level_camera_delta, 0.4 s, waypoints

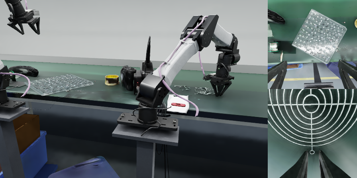R 417 322 889, -1 100 0, 88 1 47, 18. L -524 37 1013, 13 89 44, 97 -2 -26, 90. Camera 337, 0 32 95, 100 0 0

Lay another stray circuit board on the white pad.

R502481502502501497499
